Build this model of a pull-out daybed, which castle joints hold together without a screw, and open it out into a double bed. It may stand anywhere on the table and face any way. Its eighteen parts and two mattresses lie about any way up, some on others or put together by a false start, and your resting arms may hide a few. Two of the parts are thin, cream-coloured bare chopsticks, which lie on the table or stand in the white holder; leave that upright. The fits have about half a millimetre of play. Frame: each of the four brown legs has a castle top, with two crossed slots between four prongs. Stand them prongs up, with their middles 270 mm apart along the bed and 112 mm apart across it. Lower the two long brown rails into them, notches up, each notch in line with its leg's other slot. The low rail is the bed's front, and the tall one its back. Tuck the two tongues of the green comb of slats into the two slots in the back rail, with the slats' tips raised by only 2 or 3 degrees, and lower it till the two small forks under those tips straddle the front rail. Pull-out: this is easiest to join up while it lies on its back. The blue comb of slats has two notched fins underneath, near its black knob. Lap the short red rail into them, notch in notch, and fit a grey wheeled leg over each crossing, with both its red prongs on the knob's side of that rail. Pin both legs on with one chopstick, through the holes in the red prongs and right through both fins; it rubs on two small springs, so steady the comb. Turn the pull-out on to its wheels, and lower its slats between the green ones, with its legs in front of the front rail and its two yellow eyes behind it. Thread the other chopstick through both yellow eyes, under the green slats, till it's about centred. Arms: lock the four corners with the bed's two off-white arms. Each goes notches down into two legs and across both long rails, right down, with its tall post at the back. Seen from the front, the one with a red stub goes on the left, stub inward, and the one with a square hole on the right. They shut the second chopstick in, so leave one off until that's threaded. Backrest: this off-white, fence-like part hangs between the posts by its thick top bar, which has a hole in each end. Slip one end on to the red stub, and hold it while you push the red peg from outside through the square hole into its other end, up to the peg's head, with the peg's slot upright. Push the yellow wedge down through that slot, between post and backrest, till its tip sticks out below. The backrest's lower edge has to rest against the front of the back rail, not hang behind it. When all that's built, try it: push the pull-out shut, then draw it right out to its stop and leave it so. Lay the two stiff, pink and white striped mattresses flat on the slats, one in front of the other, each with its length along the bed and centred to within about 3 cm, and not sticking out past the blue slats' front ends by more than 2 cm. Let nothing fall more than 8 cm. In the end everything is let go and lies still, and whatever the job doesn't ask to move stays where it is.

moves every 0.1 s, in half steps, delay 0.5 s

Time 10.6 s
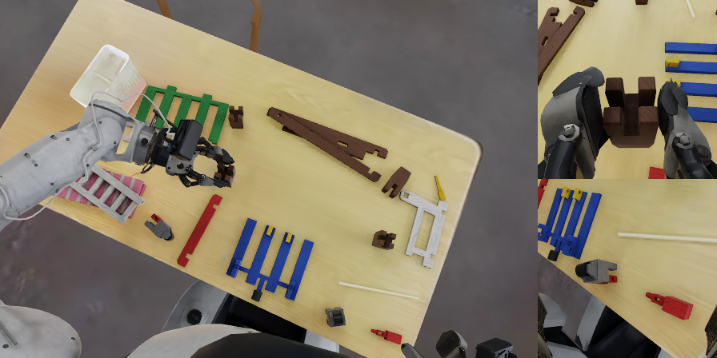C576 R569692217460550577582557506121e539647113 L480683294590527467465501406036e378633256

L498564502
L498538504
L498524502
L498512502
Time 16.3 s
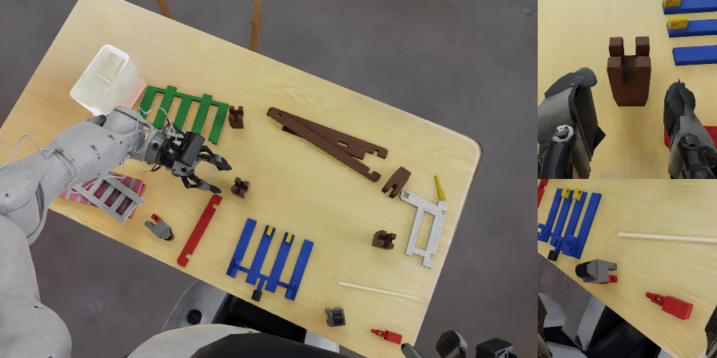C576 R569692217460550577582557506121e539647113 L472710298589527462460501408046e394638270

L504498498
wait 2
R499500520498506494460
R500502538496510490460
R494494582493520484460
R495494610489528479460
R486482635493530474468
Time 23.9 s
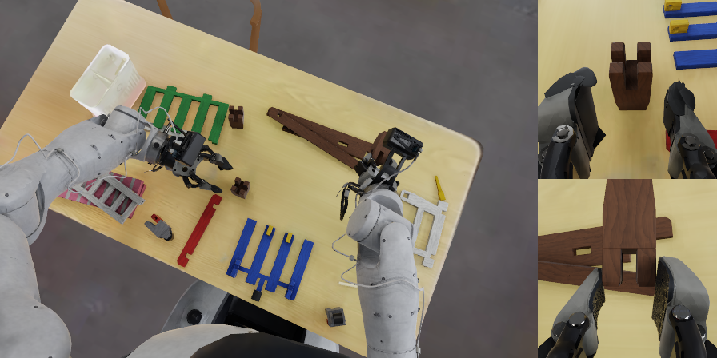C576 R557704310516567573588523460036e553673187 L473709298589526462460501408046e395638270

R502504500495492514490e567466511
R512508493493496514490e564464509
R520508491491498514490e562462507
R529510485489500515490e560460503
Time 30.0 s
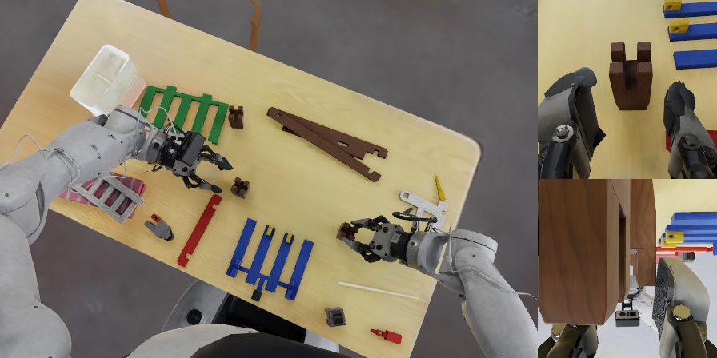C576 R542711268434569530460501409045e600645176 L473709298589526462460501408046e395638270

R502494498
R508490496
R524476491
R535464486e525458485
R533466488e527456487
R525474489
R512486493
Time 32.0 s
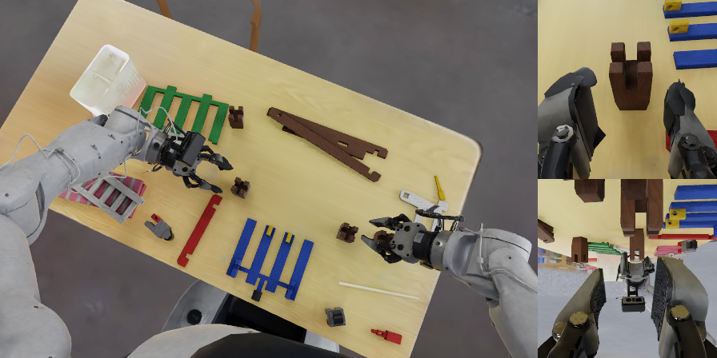C576 R548699271438572531457502410035e604637178 L473709298589526462460501408046e395638270

R468506628496514458500
R473512599498510464500
R479528571499508472500
R494540532497506484500
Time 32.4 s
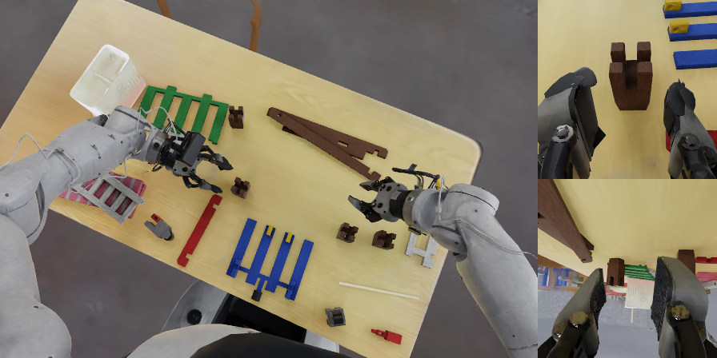C576 R545706295458584535448509415035e596640199 L473709298589526462460501408046e395638270

R496538510
R502524500
R500514496
R496504498
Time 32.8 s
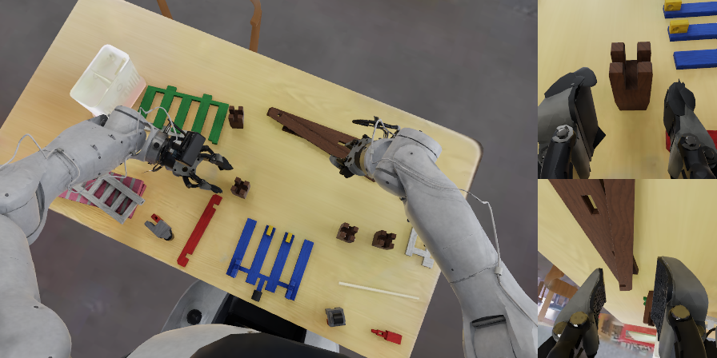C576 R540711316484592535445521419035e581640219 L473709298589526462460501408046e395638270

R496502498
R498502498
R498502498
R498502498
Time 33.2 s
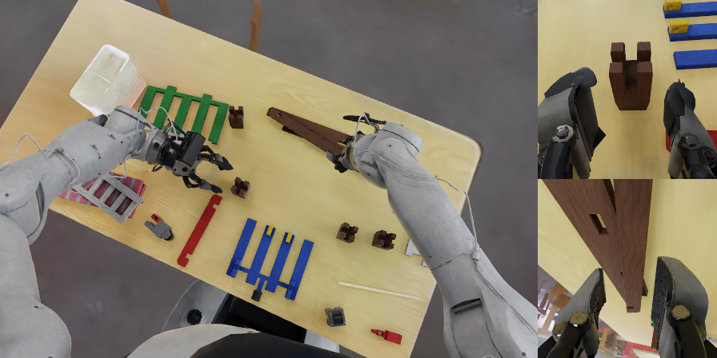C576 R540714317486593535444522420035e577640223 L473709298589526462460501408046e395638270

R498502498
R498502498
R498502498
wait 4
R496508502
R494516506
R494530510
R495540512
R496540510
R496534510
R500522508
R500514504
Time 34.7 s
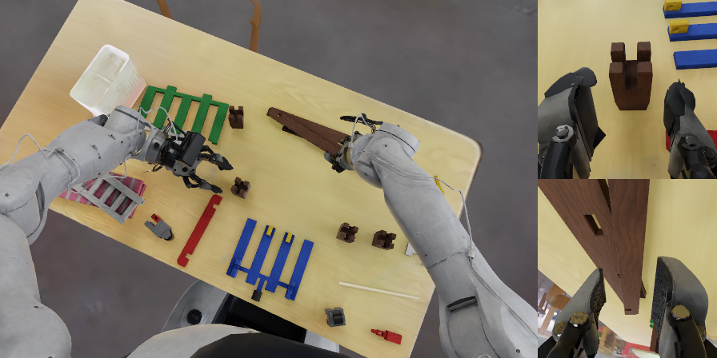C576 R539718318486592535444522420035e574641224 L473709298589526462460501408046e395638270

R502506502
hold
R500500500500500500465
R500500500500500500465
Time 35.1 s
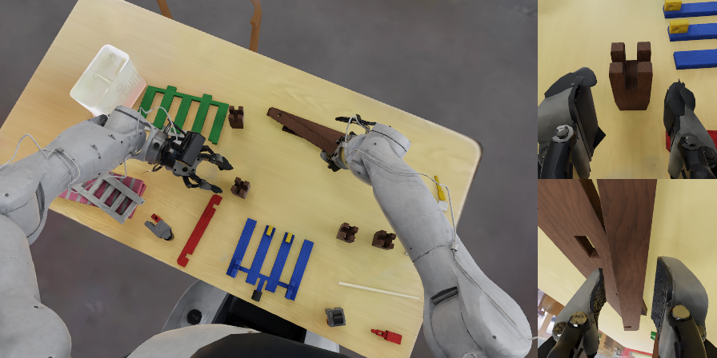C576 R538724320486593535444522420035e570642226 L473709298589526462460501408046e395638270

R500500500500500500477
R500500500500500500477
R500500500500500500477
R500496500
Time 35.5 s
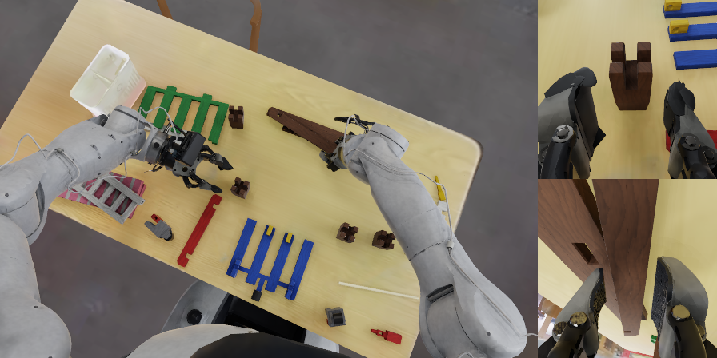C576 R538724320486593535444522420024e569642226 L473709298589526462460501408046e395638270

R500490500
R500478500
R504468502
R504456506
R504450506
R502456506
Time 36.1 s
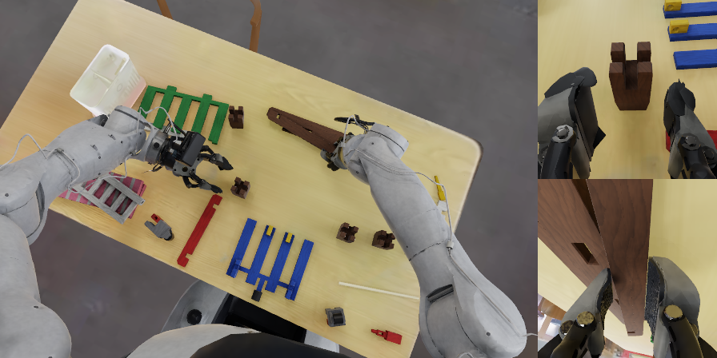C576 R537724320486593534445521419024e569642226 L473709298589526462460501408046e395638270

R504468506
R504482504
R504492504
R504496502
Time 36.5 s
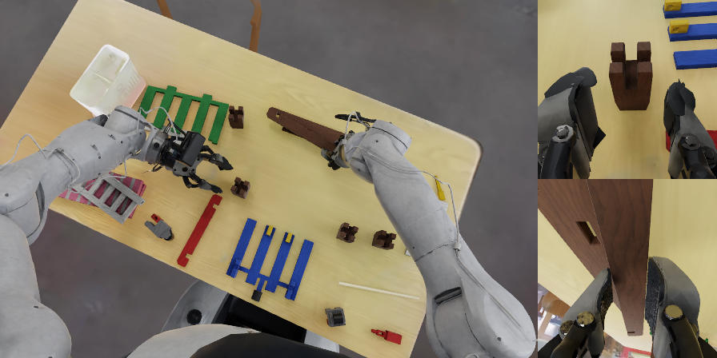C576 R537717320486593534445521419024e571641226 L473709298589526462460501408046e395638270

R504496502
R504496502
R502496502
R502496504
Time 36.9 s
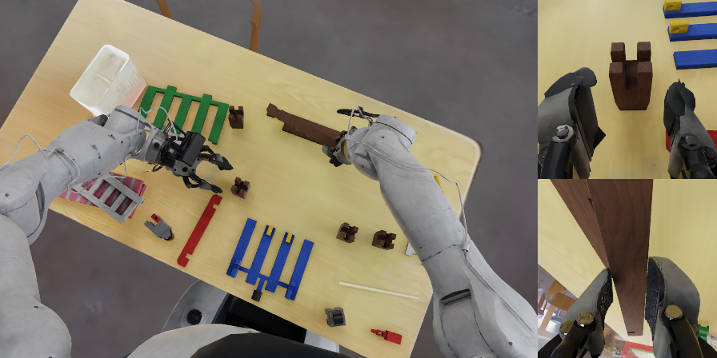C576 R537714320486593534445521419024e573640225 L473709298589526462460501408046e394637270

R502498502
R502498502
R502498502
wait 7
R500484494506494494490 L510486500496500504474
R497468486509488488490 L520472499494500508474
R492436468519474477490 L538438498491498512483
R490412458525462469490 L552414498487496517500
R488396451530456463490 L564396495485498519500
R486392449532456460490 L566394493485498521500e490408541
R485390445532454460490 L564396491485500525500
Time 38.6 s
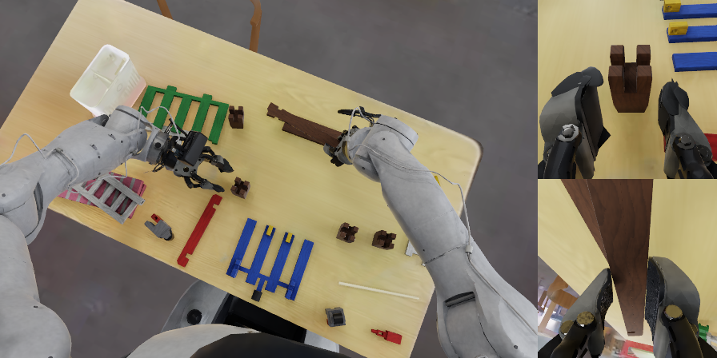C576 R538710319488592537448526419024e577638223 L475707297588528461461497408024e393635270

R485390445530454461490 L564394491485500527500
R487390445532456462490 L566390491485500525500
R485388447532456462490 L568390493485500523500
R487394447530458463490 L566398493487500523500
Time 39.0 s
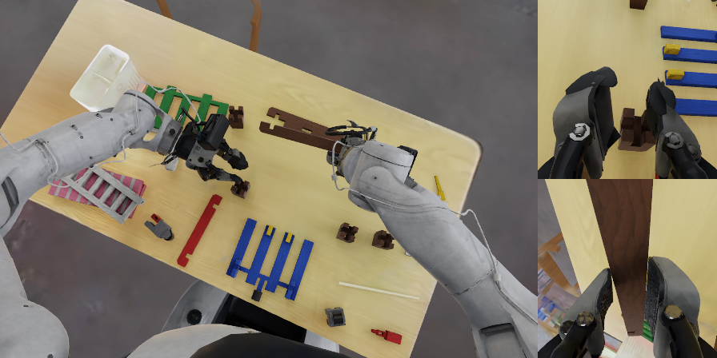C576 R537691310498584553482552417024e588633217 L487690297586535462467481408021e388625273

R488398451528460465490 L566406493489500523500
R492426462521470473490 L558436489493500516500
R495448474515480481490 L553462485494500510500
R497478486508490492490 L535492484496500506500
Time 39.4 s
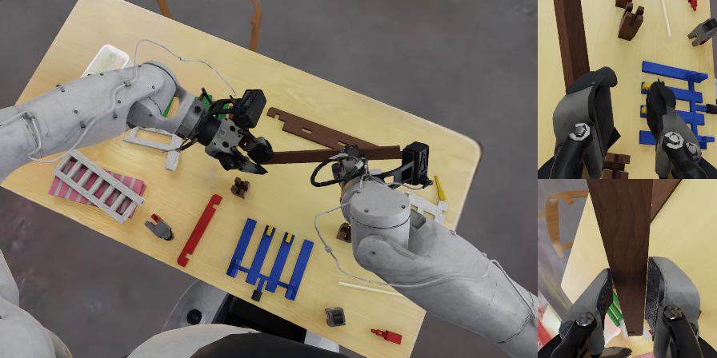C576 R534669300500570571524569432024e598625210 L499669296579545458474463411021e391611280

R498494494e506468500 L523504487e512516505
Re502472504 L510506496e502518500
L504504496
hold
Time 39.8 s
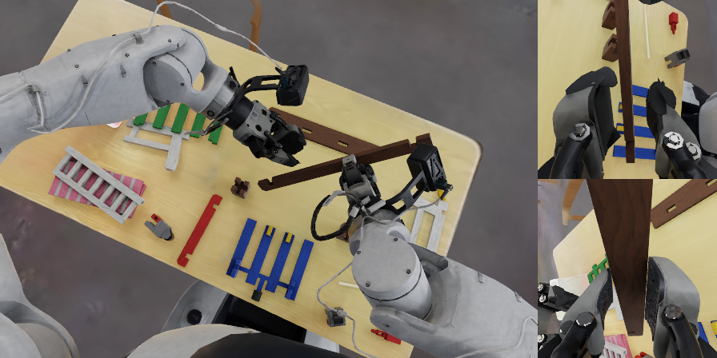C576 R532653292496559581551571451024e604617204 L512656294574551455480453414021e398603285

hold
hold
hold
hold
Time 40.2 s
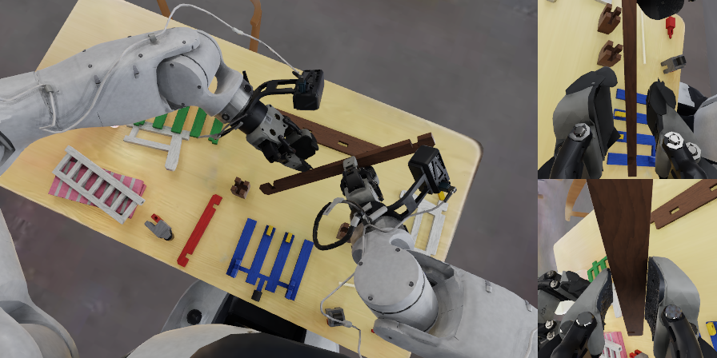C576 R532652292496558582552571453024e605614203 L515656292573551455480453414021e400604286

L506504496
L514508491
L523514485500498500500
L531518480
L529518479
L525516481
L515512487
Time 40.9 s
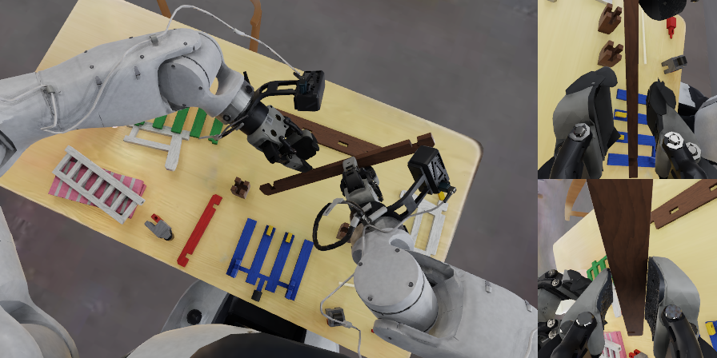C576 R532652291496558582552571453024e605614203 L516657292573551456481453414021e401605286

L510508492
L504504498
hold
L498502500502498500479
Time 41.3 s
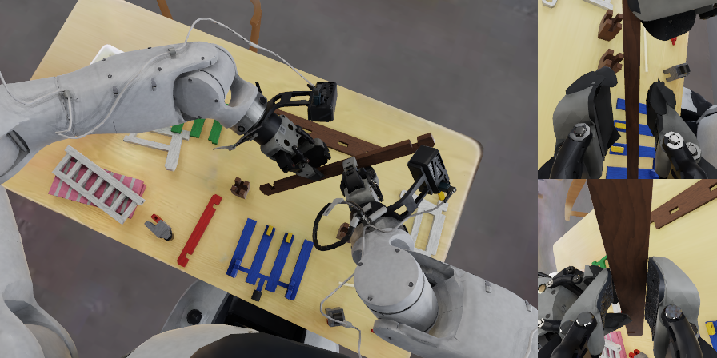C576 R532652291496558582552571453024e605614203 L521661289574551456481453414021e404606287

L498502500502498500479
L498500498500500500490
L500500500498500500490
L500500500500500500490
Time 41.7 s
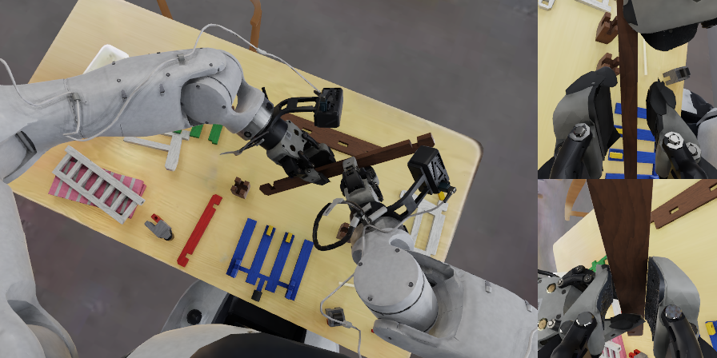C576 R532652291496558582552571453024e605614203 L523661288574551456481453414021e405607287

hold
hold
hold
hold
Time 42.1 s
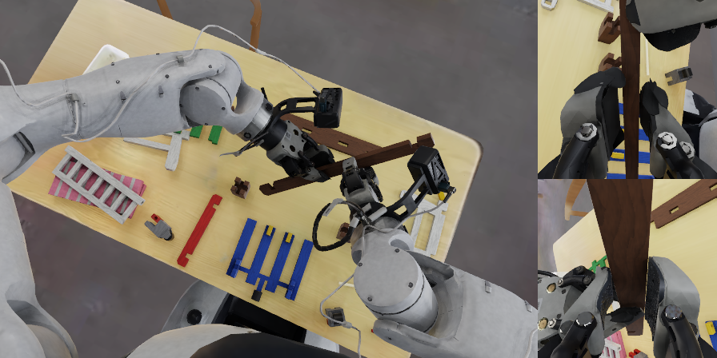C576 R532652291496558581552571453024e605614203 L523661288574552457482454413010e405607287

R500500500500500500514
R500500500500500500511
R500500500500500500509
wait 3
R502496494
R501490488
R503478472
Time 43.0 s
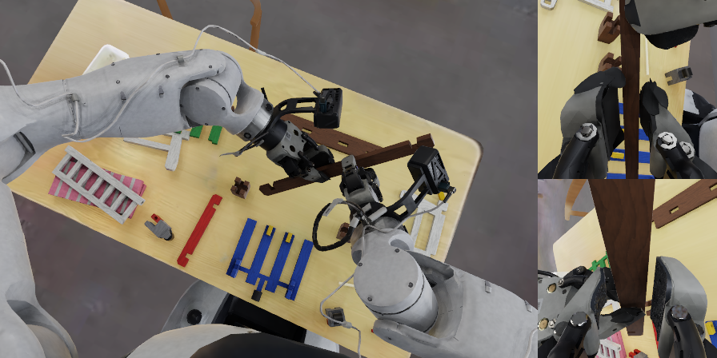C576 R532652291496558581552571453034e605614203 L523662288574552457482454413010e405607287

R502470462e511470481
R500472464e511466483
R503476472
R503488484
R502496496
hold
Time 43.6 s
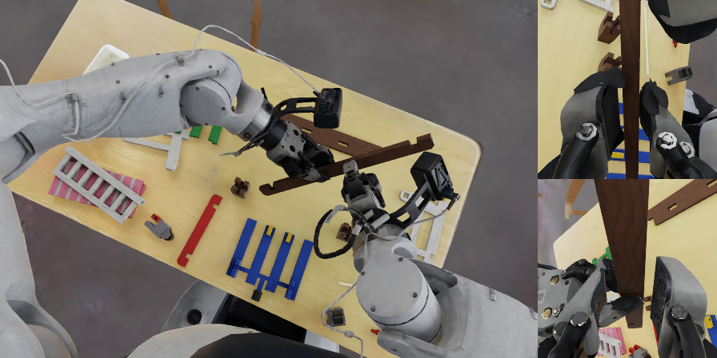C576 R532649286495558581552571452034e606612201 L523662288574552457482454413010e405607287

hold
R502482500500500500540 L492518498506506508490
R502462500500500500540 L484536497515510513490
R502422504502500500540 L470570491531518525490
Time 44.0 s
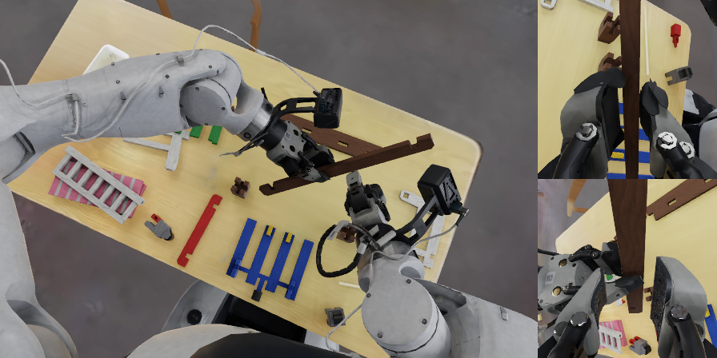C576 R532646283495558582552571453034e607608199 L523662288574552457482454413010e405607287

R500394504504500500540 L459594488544524534490
R507372522518502499540e498428492 L453608482550528542490
R510368536530502499530e499436488 L451612482552530542490e532516508
R514374547544500496514 L455608480548530538490e536528506
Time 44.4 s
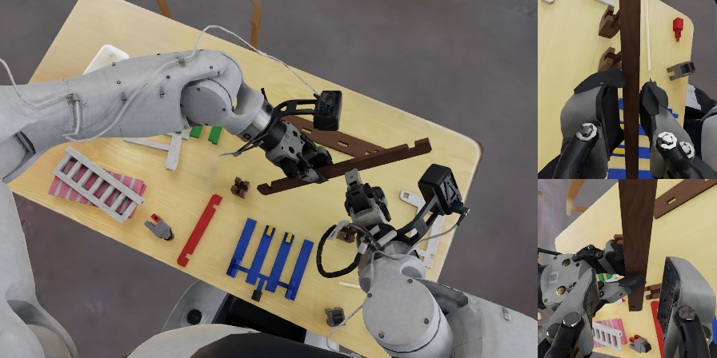C576 R532643283495558581552571452065e607605199 L521665288570557457481457412010e406606288

R515378553556498495500 L461602478540526534490
R510384544558496495500 L475582481527518525490
R504386532558492493500 L485564487515510513490
R493384516558488489500 L492540494506504506490
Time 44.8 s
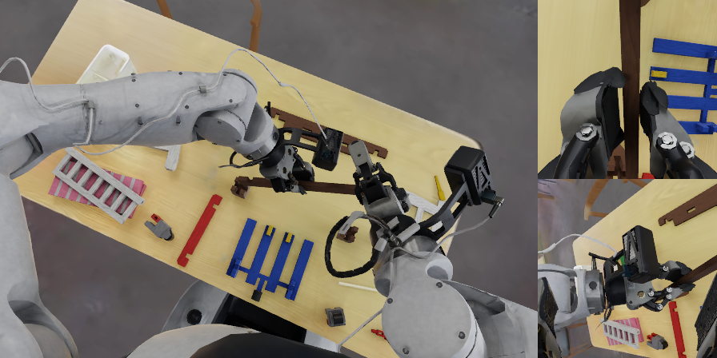C576 R533621286496551586552575459116e607597198 L511687287543587474472485405010e411607289

R486386505557486487500 L496524498
R473390485559480481500 L500510502
R465394470559478477500 L500504502e498512498
R452410450559474471500 Le498510498
